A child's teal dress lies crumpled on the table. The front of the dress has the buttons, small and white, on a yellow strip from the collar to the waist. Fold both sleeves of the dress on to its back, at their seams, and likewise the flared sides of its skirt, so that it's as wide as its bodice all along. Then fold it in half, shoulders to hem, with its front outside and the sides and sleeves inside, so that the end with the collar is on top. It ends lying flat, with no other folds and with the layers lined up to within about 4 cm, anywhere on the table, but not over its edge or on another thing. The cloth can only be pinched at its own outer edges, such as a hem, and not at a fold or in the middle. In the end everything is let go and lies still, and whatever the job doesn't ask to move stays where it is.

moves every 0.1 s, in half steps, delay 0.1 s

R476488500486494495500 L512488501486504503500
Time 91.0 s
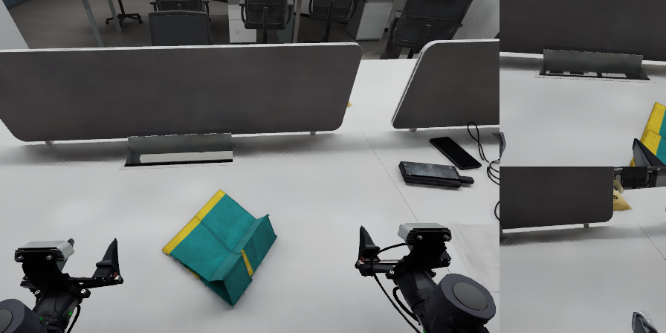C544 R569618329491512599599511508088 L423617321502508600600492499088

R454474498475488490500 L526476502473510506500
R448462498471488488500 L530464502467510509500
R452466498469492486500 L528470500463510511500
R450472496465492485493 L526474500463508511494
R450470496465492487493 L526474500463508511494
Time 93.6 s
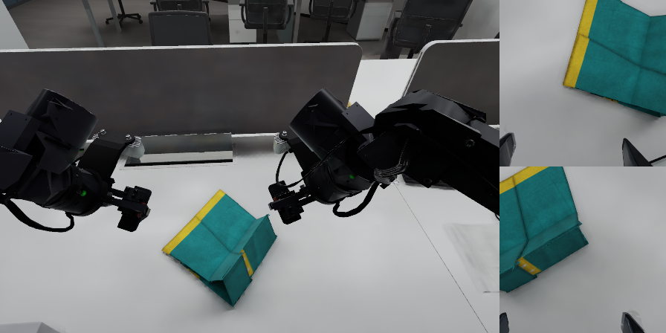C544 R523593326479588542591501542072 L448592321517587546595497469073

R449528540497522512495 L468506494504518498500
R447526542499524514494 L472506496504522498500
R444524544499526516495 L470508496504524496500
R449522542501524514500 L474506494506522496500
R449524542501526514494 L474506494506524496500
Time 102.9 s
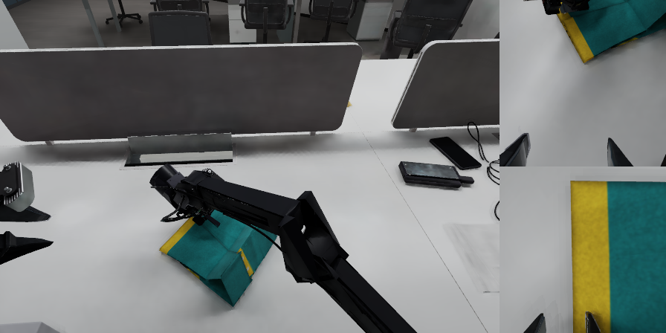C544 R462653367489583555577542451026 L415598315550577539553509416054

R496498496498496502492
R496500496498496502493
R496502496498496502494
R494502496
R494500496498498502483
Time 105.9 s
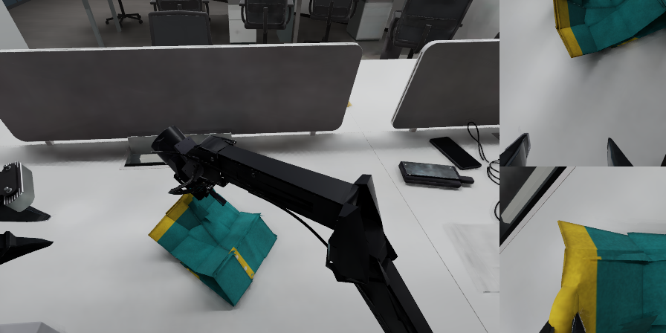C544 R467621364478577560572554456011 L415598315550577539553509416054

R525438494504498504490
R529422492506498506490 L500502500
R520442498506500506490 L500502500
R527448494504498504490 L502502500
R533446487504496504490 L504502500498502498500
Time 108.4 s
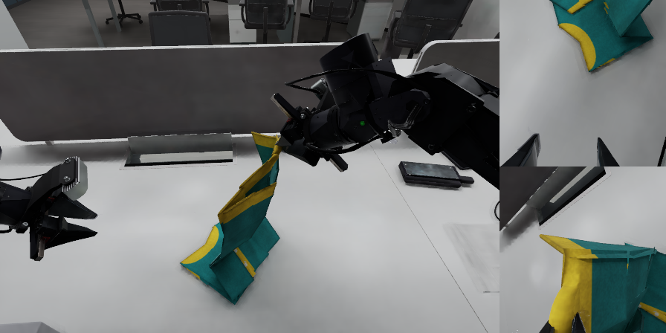C544 R516578344449568553570569479011 L432603320558578524543497410040

R542496499508486503490 L523514516500502506500
R540504505506486500490 L523514518500502506500
R551516510506482500490 L533516521500506506500
R571520514508482501490 L544520523500508506500
R542510505508484501490 L525514518500504506500
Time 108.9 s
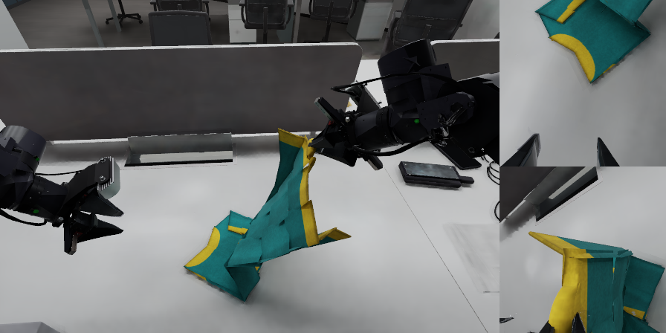C544 R531580346443566550570570487011 L441606324557580520536497407040

R538510507508484501490 L525514520500502506500
R549518512508482501490 L534516523500506506500
R567526517508482501490 L544516527502508506500
R541520511508484501490 L526512522504504506500
R537522511508484501490 L526510522504504506500
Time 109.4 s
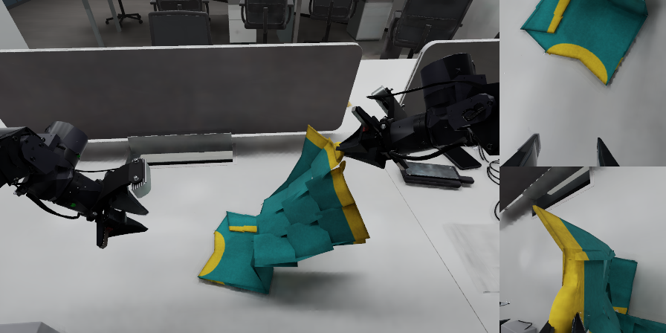C544 R545584349438564547570571496011 L451610327557581514530496405040

R547528516510484501490 L536512525504506506500
R561538521510484501490 L546516528502508506500
R537524513508486503490 L528510522504504504500
R531524514512484503490 L528510524504504504500
R539532519514484503490 L536512527504506504500
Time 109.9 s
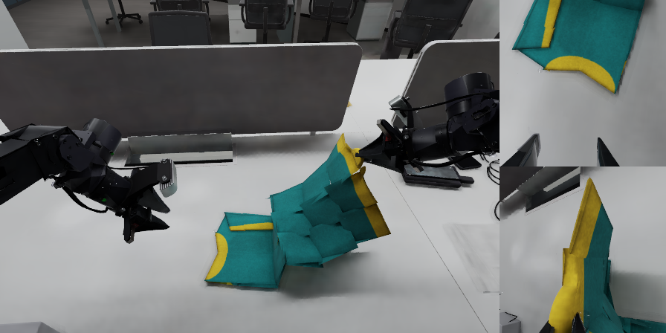C544 R556591352434561544570571506011 L459613331555583510524496403040

R552544526514484503490 L546516530502508506500
R533530517510488503490 L528510522504504504500
R529528514512488505490 L530510522504504504500
R537534519514486505490 L538512525504506506500
R548548526514486505490 L548516530504508506500
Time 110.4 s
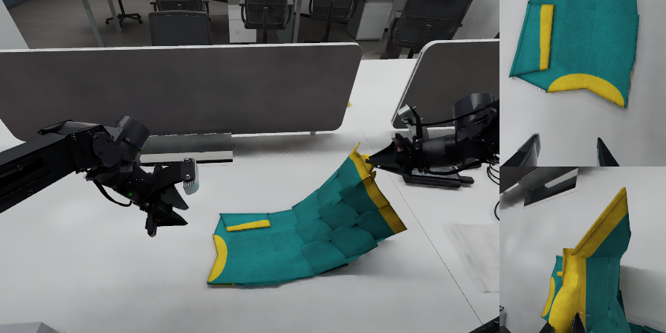C544 R566600357430558542569571516011 L468616335554584506518496402040

R531532516512490503490 L530510522504504504500
R529526510512492505490 L530510524504504504500
R537534511513492507490 L540512527504506504500
R545550512512492507490 L546516528504508506500
R530534506510494505490 L531510520504506504500
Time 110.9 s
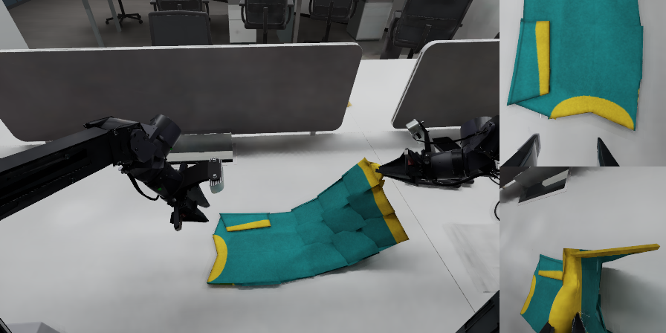C544 R576611361427554542566571524011 L479620339552585502511495401040

R520524504508494505490 L525508520504504504500
R518522501508496507490 L523506520
R520524500506498506490 L523508516502504504500
R516518499506498506490 L519506516
R512514501506498506490 L515506513504502504500
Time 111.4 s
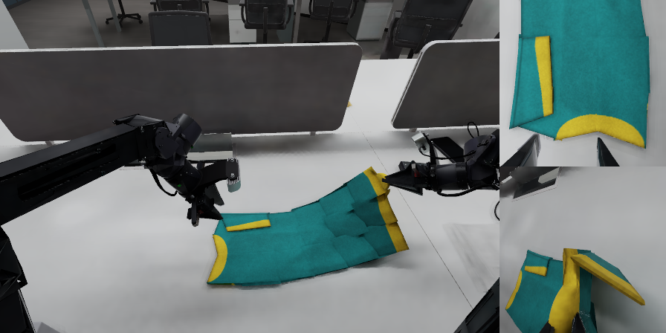C544 R582619361426553541565570528011 L485622342551586499507495400040

R510512499504498506490 L511504511
R508508499504500506490 L509502511504502502500
R508506501504500506490 L507502511
R508506501506500506490 L507502509
R508508501506500506490 L509502509502502502500
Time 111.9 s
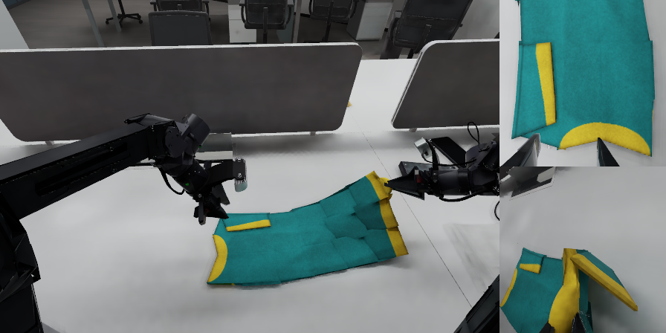C544 R584622361425552541565571529011 L488623343551586499505495400040

R504502500506500504490 L507502509
R500498502504500504490 L502502506
R500496502 L500498504
R500496502 L500498506
R498496502 L500498506
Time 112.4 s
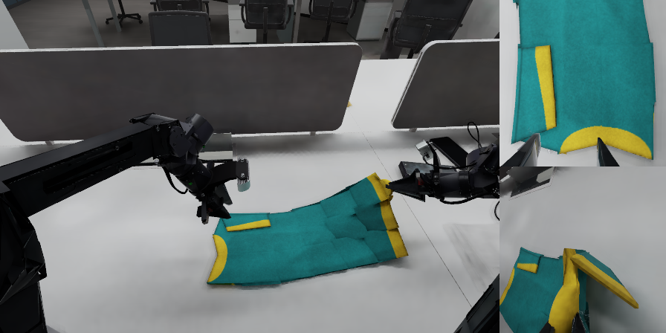C544 R585623361425551542565570529011 L489624344550586498504495400040

R498496502 L500500504
R500496500
hold
hold
hold
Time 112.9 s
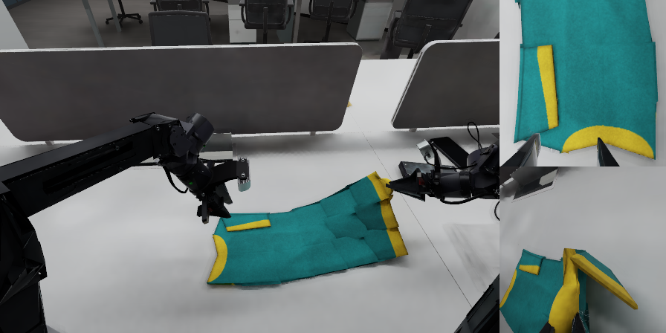C544 R585623361424550543564571530011 L489624344550587498504496400040

hold
hold
R510504473496514500490
R522508448490528499490
R535514439488536495490
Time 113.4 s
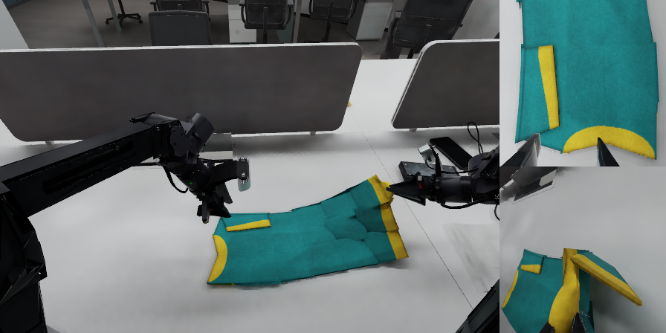C544 R585624359425549543563572528011 L489624344550587499504496400040

R539524443487536493490
R527522464488524493490
R524532470488520493490
R527544464487522493490
R531556460483522493490
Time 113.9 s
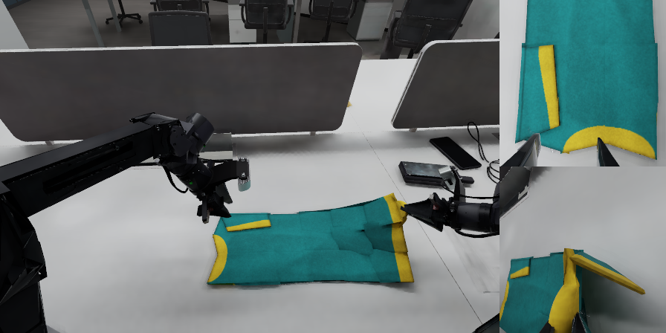C544 R591627347436554555568573507011 L489624344550587499504496400040

R529552468487518491490
R519536481490510493490
R517530487492508493490
R515532487494506494490
R515536485492506493490
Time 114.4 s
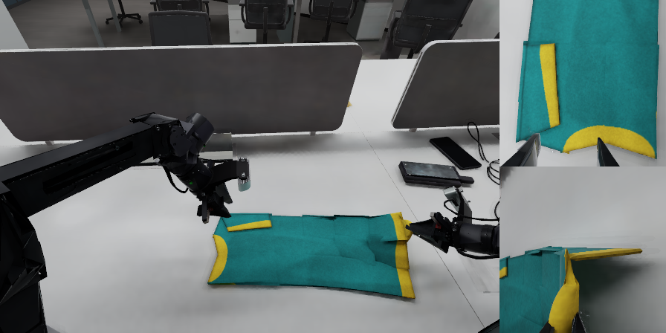C544 R595638340444560557569572492011 L489624344550587499504496400040

R513524491494504494490
R513520493494502494490
R511520493494502494490
R511524491494502494490
R511522493494502494490
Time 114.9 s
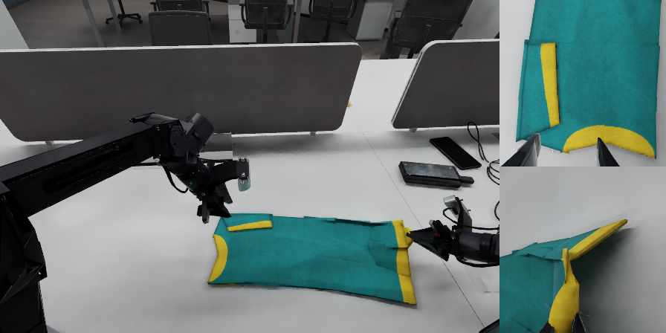C544 R596642338446562557570571489011 L489624344550587499504496400040

R511522493494502494490
R511520493494502494490
R509516493494502494490
R506512494496500496490
R506508496
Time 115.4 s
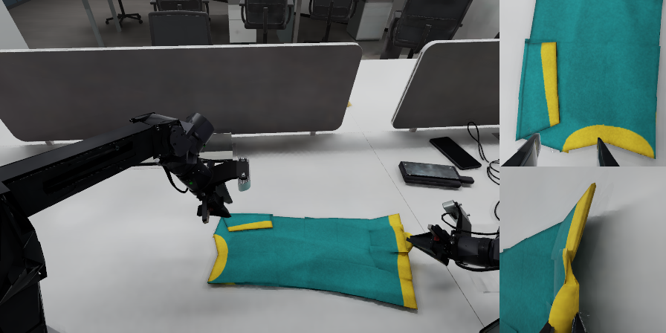C544 R597645336447564556570570487011 L489624344550587499504496400040

R506506498
R506504498
R506504498
R504504498
R502504498
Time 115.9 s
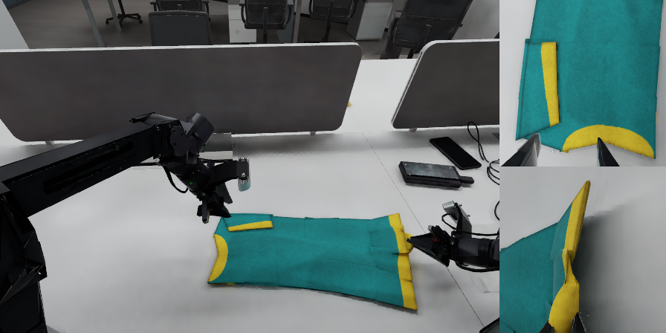C544 R597645336447564556571570487011 L489624344550587499504496400040

hold
hold
R504504500500500498514
R506506498500500498505
R508506499500500498517
R508504501500500500512
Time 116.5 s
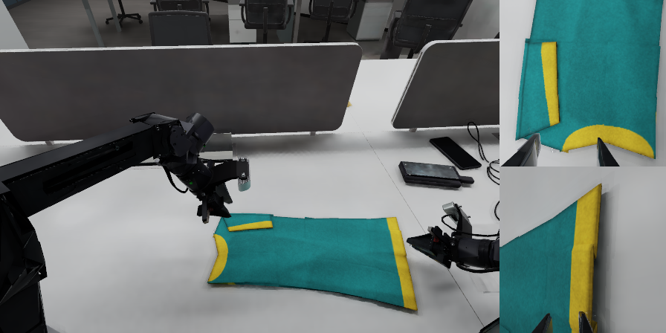C544 R598646336448565555571569486021 L489624344550587499504496400040

R512472501497490492514 L500502500
R516442499493480483507 L500502502
R508450497495482488500
R498470496499478490500 L500506502
R496478502501470490500 L502510504
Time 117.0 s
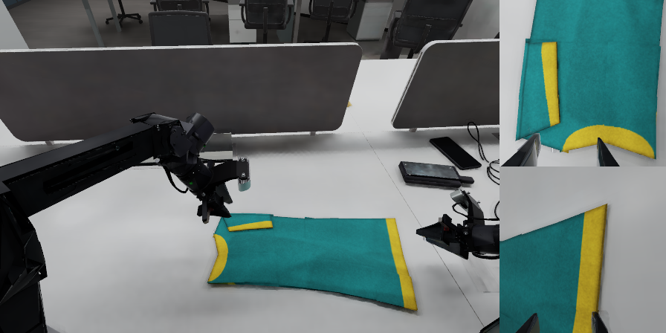C544 R602639336449571549578562491035 L489624345550587499504496400040

R495480512507464488500 L504514506500498500500
R491488513509462489500 L504516506
R489496513511462489500 L504516506500496500500
R489498515513460489500 L504516506
R489500515513460491500 L503518508
